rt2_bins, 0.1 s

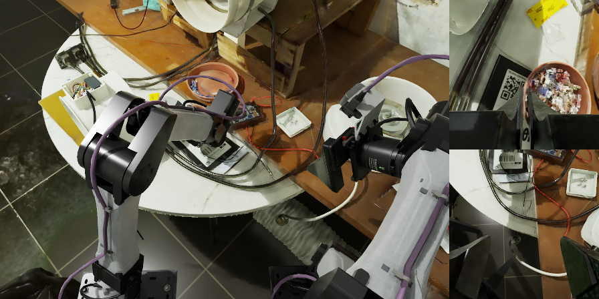R 195 -207 210, 66 56 -51, 65 -76 0, 87. L 418 104 19, 62 62 -49, 79 -47 40, 5. Camera -118 5 697, 56 -2 -83, -3 -100 0

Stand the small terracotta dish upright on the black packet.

0 128 128 128 128 128 128 0 128 128 128 128 128 128 255
